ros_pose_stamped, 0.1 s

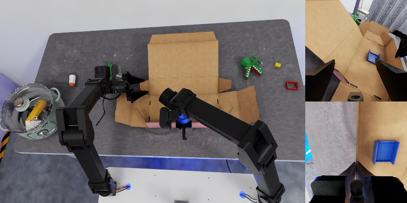R 266 -5 76, 3 -2 -100, 100 0 3, 2. L 420 169 115, 19 -92 -34, -89 -31 34, 80. Camera -13 2 944, 40 14 -91, 4 -99 -13
right_pose: {position: {x: 0.2655, y: -0.0055, z: 0.0764}, orientation: {x: 0.706, y: 0.708, z: 0.005, w: 0.016}}
right_gripper: {position: 0.0025}
left_pose: {position: {x: 0.4200, y: 0.1694, z: 0.1150}, orientation: {x: 0.719, y: -0.390, z: 0.371, w: 0.440}}
left_gripper: {position: 0.0798}

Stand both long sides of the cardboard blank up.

right_pose: {position: {x: 0.2665, y: -0.0053, z: 0.0744}, orientation: {x: 0.711, y: 0.703, z: 0.004, w: 0.016}}
right_gripper: {position: 0.0000}
left_pose: {position: {x: 0.3897, y: 0.1725, z: 0.1032}, orientation: {x: 0.677, y: -0.463, z: 0.378, w: 0.429}}
left_gripper: {position: 0.0800}
